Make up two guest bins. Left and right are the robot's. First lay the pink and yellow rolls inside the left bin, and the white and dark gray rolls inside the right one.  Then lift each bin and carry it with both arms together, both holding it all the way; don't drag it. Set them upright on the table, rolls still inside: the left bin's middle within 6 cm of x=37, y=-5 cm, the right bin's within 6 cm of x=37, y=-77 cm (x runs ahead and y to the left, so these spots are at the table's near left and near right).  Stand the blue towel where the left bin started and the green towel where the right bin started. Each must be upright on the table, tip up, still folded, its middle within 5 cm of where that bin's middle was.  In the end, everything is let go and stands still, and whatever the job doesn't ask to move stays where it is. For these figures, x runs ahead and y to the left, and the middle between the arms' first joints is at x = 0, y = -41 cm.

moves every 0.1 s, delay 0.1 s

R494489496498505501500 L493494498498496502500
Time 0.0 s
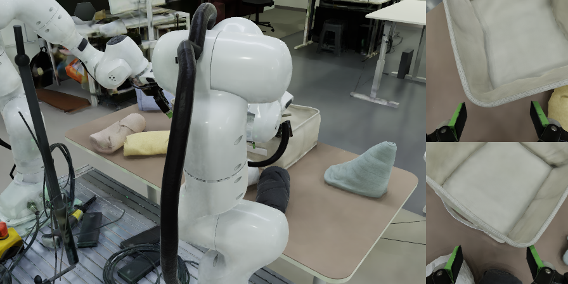C528 R544655535516582555599484496087e502549404 L458658605544586526530513406087e343548536

R489479492497511503500 L485488496497493504500
R479464485494519504500 L472478493495488507500
R474460480492524506500 L464475492493484508500
R469465479490528507500 L457476490491481510500
R469472479491529509500 L455478489490479510500
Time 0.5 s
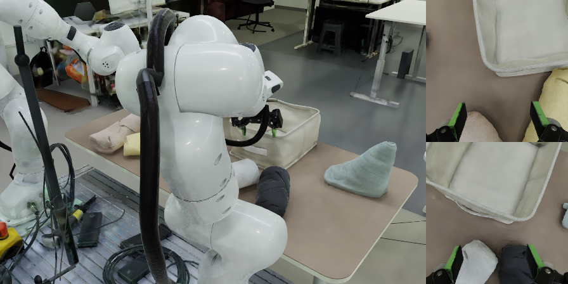C528 R533639527524589538592492462087e490552394 L443649602528593524552507415087e333551526

R469486479492529510500 L454484488488479510500
R469493479493529510500 L454488488488479509500
R468505478493529510500 L455496488488479508500
R467512479494528510500 L457499488488480507500
R472519482496524509500 L464503490490484506500
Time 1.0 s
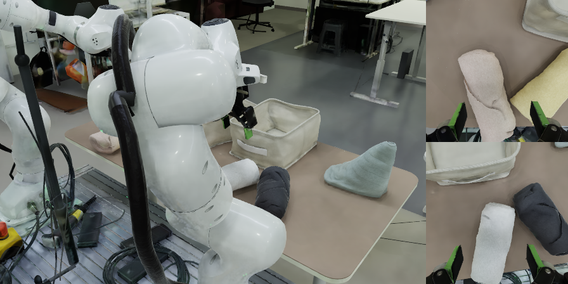C528 R516639515519597513560499420087e482554390 L419645595506599509581501441087e325555515

R476520485497521508500 L471504493492487505500
R485516489498515505500 L483504494495491503500
R490509493498509503500 L489503496496495501500
R496503498499504501500 L495500498
L497500499
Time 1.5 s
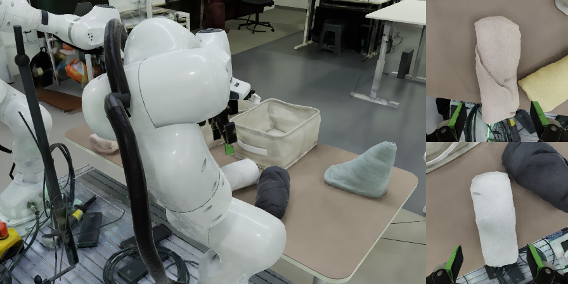C528 R508645510513599505539499408087e480555391 L410646593500600499588500453087e324556513

hold
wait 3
R501510501500498500500 L501510500502499499500
R502521501501495500500 L502521500503498498500
R504537501501494500500 L502537500505498497500
R504545501501494500500 L502544500505498497500
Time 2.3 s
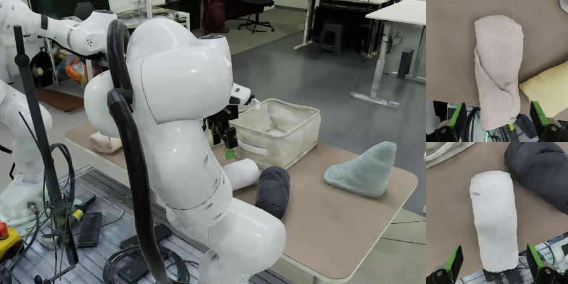C528 R509656510513599506545500411087e482554395 L410657593502600504589500455087e325556513

R501542501500497500500 L502542500503498498500
R501535501 L502536501
R500528501 L503529502
R500528500 L502528501
R501522500 L501521500
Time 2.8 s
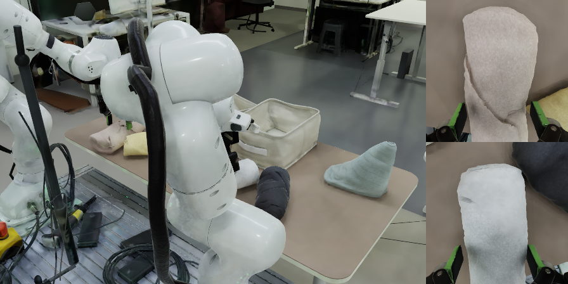C528 R509672511512599506547499412087e486551402 L411673593503600506590500456087e330553517

R501515500 L502515500
R500506500 L502506500
R500502500 L501503500
hold
hold
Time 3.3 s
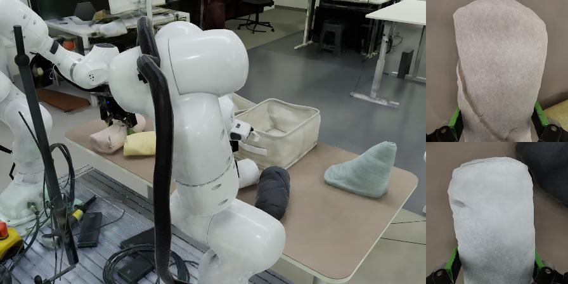C528 R509676511513599506547500412087e487551406 L411676593503600506590500456087e333552520

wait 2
R500500499500500500460 L501500500500500500460
R500500499500500500460 L501500500500500500460
R500500499500500500460 L501499500500500500460
R500500499500500500460 L500500500500500500460
R500501498500500501460 L499501499500500501460
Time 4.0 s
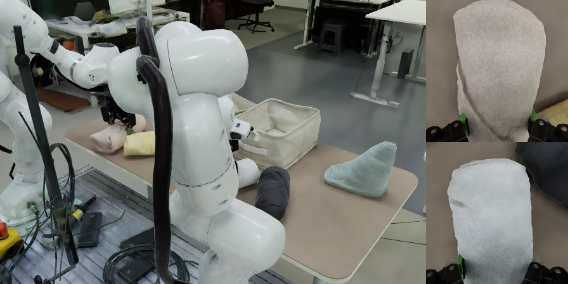C528 R509675511513599507547500412069e487551405 L411676593504600506590499456069e332552519

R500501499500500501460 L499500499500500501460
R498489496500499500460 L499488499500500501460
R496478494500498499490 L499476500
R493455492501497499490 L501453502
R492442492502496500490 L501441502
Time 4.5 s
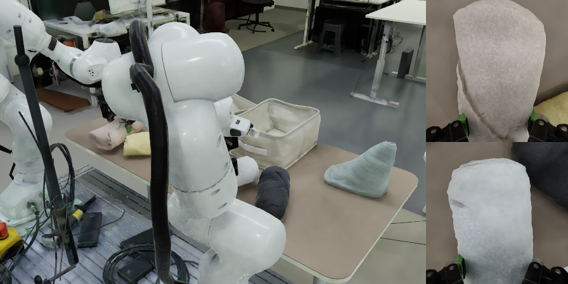C528 R508667509514599507549499413069e485552399 L411667592503600506590500456069e330553517

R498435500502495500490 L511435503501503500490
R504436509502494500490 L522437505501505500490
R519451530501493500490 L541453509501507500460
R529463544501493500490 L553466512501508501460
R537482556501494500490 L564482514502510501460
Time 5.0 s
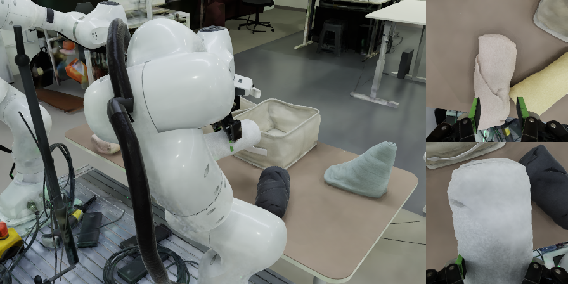C528 R513640517513598512559502419069e483554391 L426640595504600507585500447044e328554516

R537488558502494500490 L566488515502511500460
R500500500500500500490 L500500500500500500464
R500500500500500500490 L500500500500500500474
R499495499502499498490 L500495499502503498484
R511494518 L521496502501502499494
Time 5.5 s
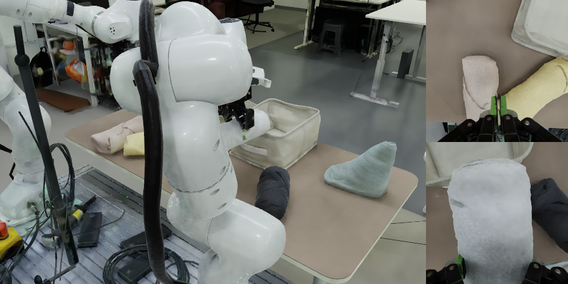C528 R520639528513598514562503422069e489551402 L440638597506599509580501440000e337550524

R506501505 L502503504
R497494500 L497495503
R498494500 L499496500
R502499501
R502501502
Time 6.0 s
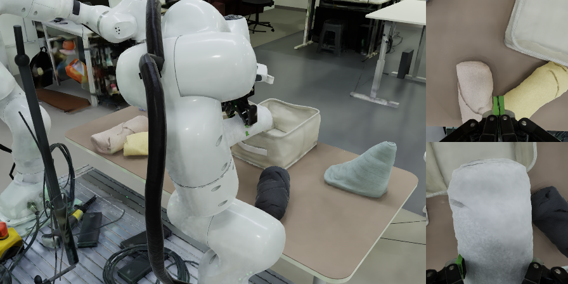C528 R521639529512598513562503421069e491550405 L440639597505599509580501440000e339549526

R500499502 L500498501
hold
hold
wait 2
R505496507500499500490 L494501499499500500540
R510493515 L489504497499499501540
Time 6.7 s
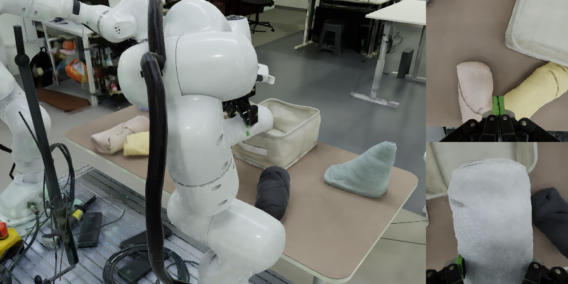C528 R521638529512598514562503422069e493550408 L440638598505600509580501440003e338550525

R523494533500497500490 L481507495499499500540
R531497545500495500490 L478508493499499500540
R538498555501495500490 L471510492499499500540
R539496557501495499490 L469511491498498500540
R538494558501494499490 L470511491498498500540
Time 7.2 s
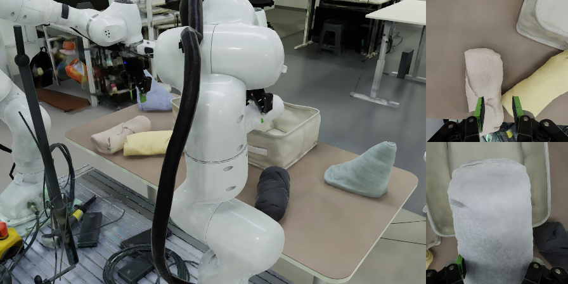C528 R537636552511598517568504427069e507551425 L427643594503600507582501442051e331552520

R538495558501494500490 L473510492499499500535
R535496552501496500490 L479508493499499500526
R530497545500496500490 L483507495499499500517
R517497530 L489504498499500500507
R512497519500499500490 L493503498
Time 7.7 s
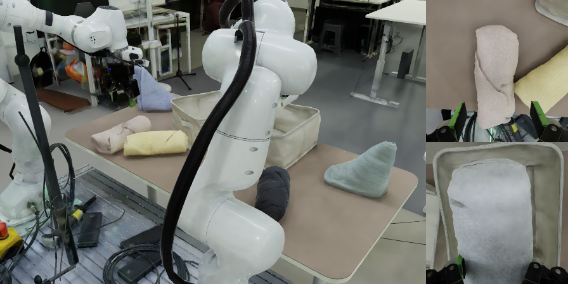C528 R553634577509598519574506433069e524559445 L416647591502600505583501444087e324556514

R505499507 L497501499
R501501502
hold
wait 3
L499508499501501499500
L497515498501502498500
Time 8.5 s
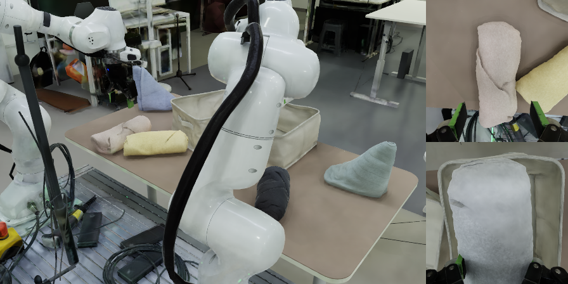C528 R554634578510598519574506433069e526561448 L415647591503600505582501443087e324556514

L498533498
L500544498
L503546500
L503540500
L502532500
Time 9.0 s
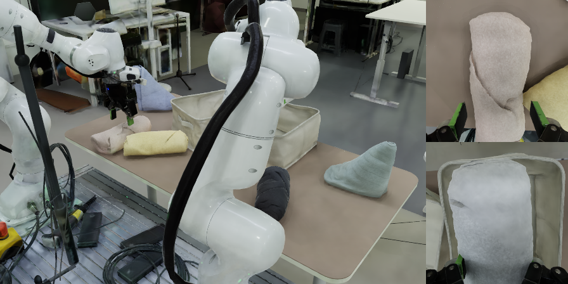C528 R554634578510598519574506433069e526561448 L414667591504600505581500442087e327554517

L502531499
L503523500
L503516500
L502506500
L501502499
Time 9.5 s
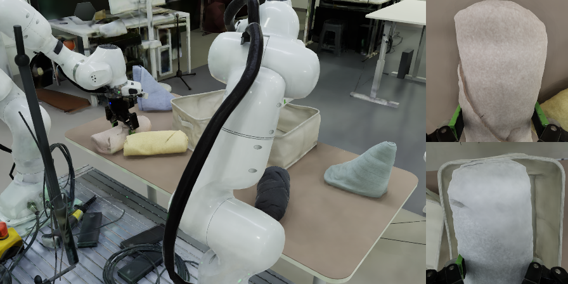C528 R554634578510598519574506433069e526561448 L414678591504600505581500442087e334551523

hold
hold
L501500499500500500460
L501500499500500500460
L501499499500500500460
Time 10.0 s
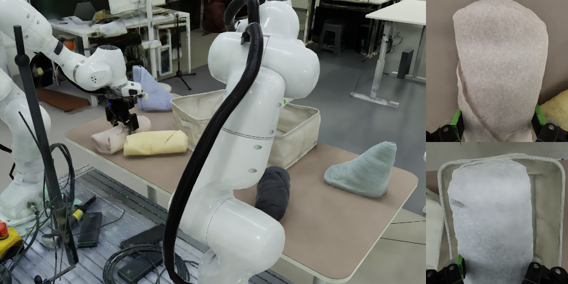C528 R554634578510598519574506433069e526561448 L415678591504600506581500442074e334551523

L500500499500500500460
L500501499500500500460
L500501499500500500460
L497488499500500500460
L494476498500501500490
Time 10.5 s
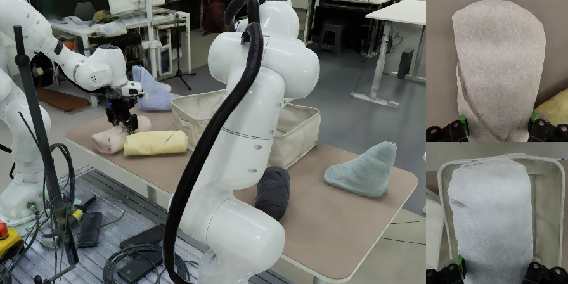C528 R554634578510598519574506433069e526561448 L414677591504600506581500442069e331552521

L493453499501503500490
L494441500501505500490
L506435503502506500490
L518436506502507500490
L539450511502507501490
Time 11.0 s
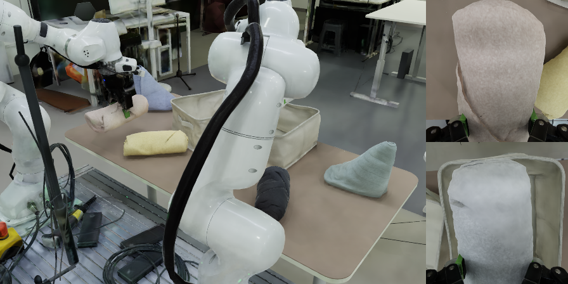C528 R554634578510598519574506433069e526561448 L416649590506599508576501435069e324556515

L552462515502506501490
L564479518501506500490
L565486519502505500490
L564490519502505500490
L566491518502505500490
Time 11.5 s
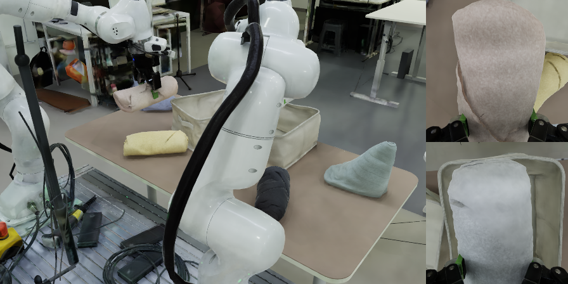C528 R554634578510598519574506433069e526561448 L447638598507599510568502427069e342550530

L566491519502505500490
L566491520502505500490
L566491519502505500490
L565491519502505500490
L557491517502504500490
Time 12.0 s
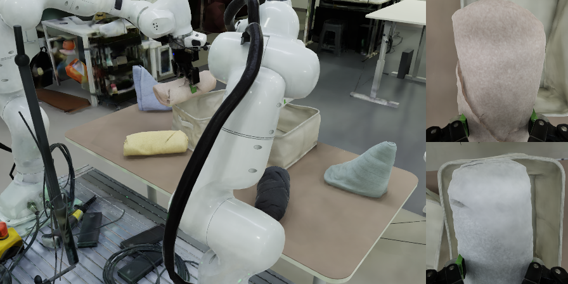C528 R554634578510598519574506433069e526561448 L482635606510599511560503420069e366551548

L549492516502503500490
L531492513
L519494509502501501490
L506496505
L501496504
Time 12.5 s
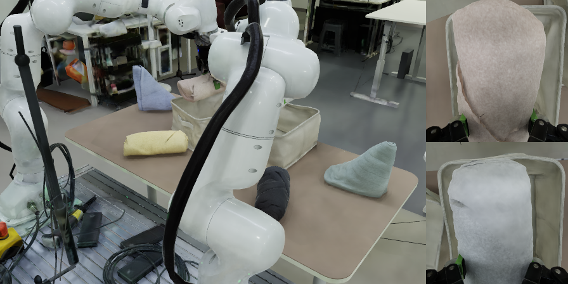C528 R554634578510598519574506433069e526561448 L498634610510599512557505418069e380556557

L499497505
L499497505
L499498503
hold
hold
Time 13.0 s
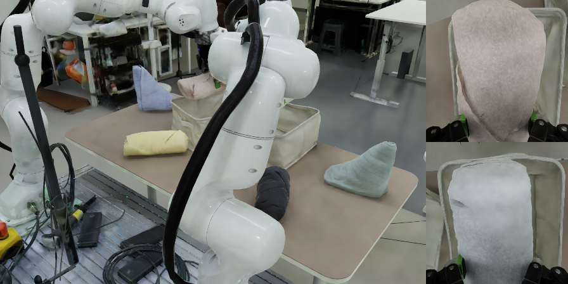C528 R554634578510598519574506433069e526562449 L497633611510599513557505418069e382557558

R496510504501499503490 L499510504502499503490
R492520507502499505490 L497521507503499506490
R486536513504499510490 L497539511506498510490
R482543515506499513490 L497548515508497512490
R486548512505499511490 L498552512506498509490
R492548507503499506490 L500550507503499505490
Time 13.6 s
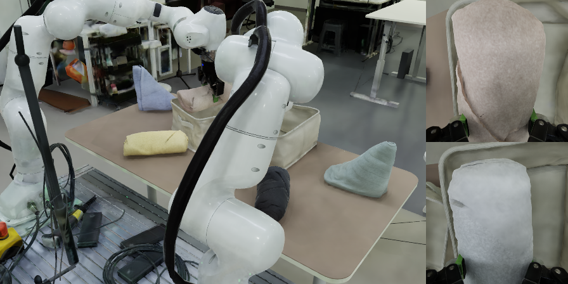C528 R548653584494597525573522435069e530565452 L495654616492597522557523421069e388562561

R496537503 L499538504
R498527501 L500530501
R501521499 L501524499
R500523500 L500525500
R500520501 L501521500
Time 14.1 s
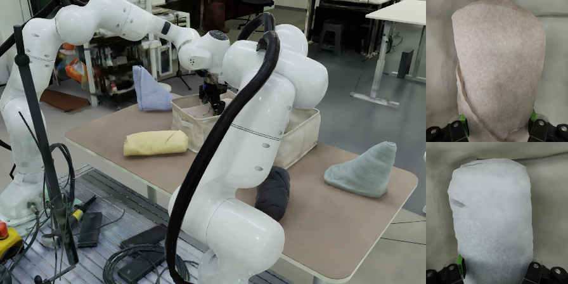C528 R546669584492596526573524436069e533569456 L495670617491597523557524422069e394566564

R500515501 L501515500
R500505500 L501506501
hold
hold
hold
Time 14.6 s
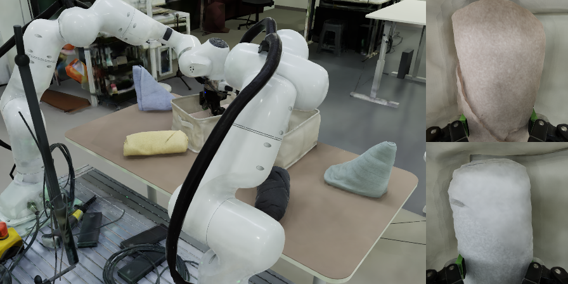C528 R546673585492596526573524436069e534571457 L495674617491597523557524422069e395567565

R500500499500500500518 L500500500500500500518
R500499500500500500518 L500500500500500500518
R500499500500500500518 L500500500500500500518
R500499500500500500512 L500500500500500500512
R500493497 L501494498
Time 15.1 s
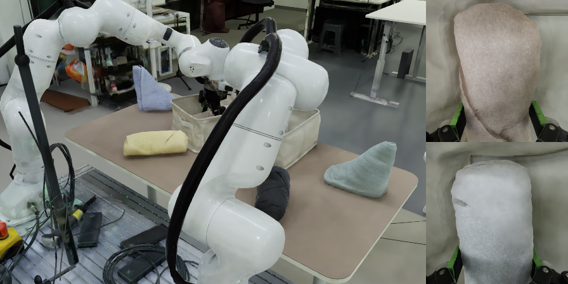C528 R547672585492596526573524436087e533569456 L495674617491597523557524422087e394567564

R501486495 L501487496
R502472491 L501476493
R502464489 L501470491
R503452485 L502460489
R503444483 L503452487
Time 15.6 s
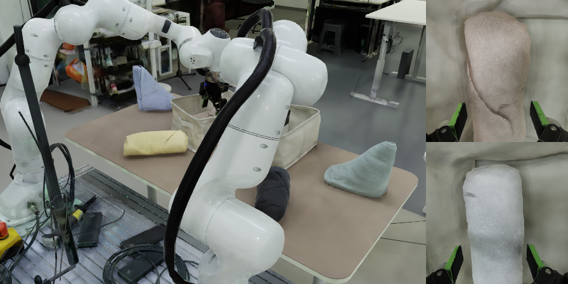C528 R548654580492596527573524436087e529563448 L497658613491597524557525422087e391563561

R503442474499498500500 L498446483499501499500
R502445468499497500500 L493446480498503499500
R499461454498493499500 L480453476497506498500
R496474443497489497500 L471458474497508497500
R494488436497488496500 L462466471497510495500
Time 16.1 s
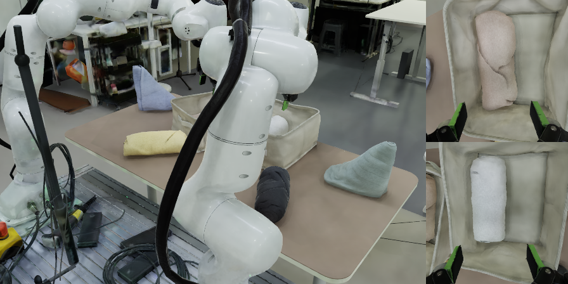C528 R549633561493597523580519443087e517554433 L491634603496597522552521417087e379556553

R493492436498488496500 L459470469496511494500
R494501435498488496500 L455486466495512494500
R494506435498487496500 L454498465495513494500
R494514436498487496500 L455517467495512494500
R494518438498488496500 L458527468495512494500
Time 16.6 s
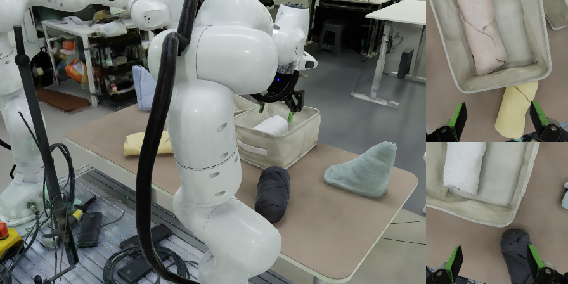C528 R547633527496599517592510462087e497550411 L469627586510598514534510406087e351548537

R494523440499488495500 L461535470495511495500
R494524441499488495500 L463535471495510495500
R494521448499490496500 L469528476496509496500
R496516457500491496500 L474523480497507496500
R498510473500494497500 L484515487498505498500
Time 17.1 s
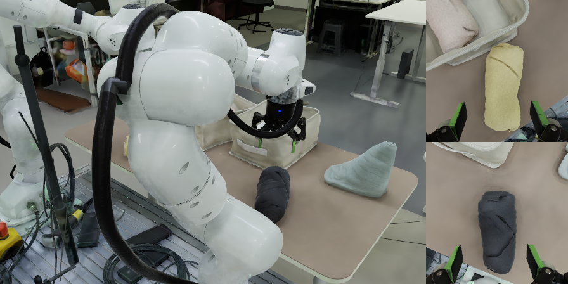C528 R545643499502599514598501481087e482554393 L451642572519598505517501401087e331550529

R499508482500496499500 L490510492499503498500
R499503494 L497504497
L498502498
hold
hold
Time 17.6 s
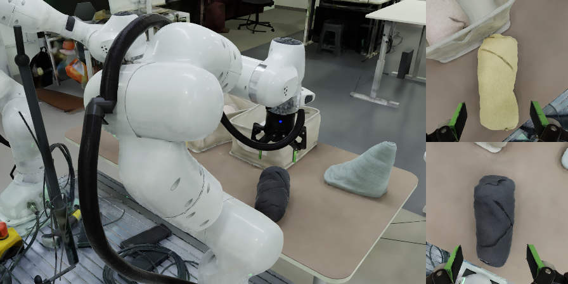C528 R544646494502599514599500484087e479556388 L449645570521598503515500401087e327551528

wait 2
R500510501 L499511500
R500521501 L499522500
R500539501 L499538501
R499546502 L500546501
R500544502 L501544501
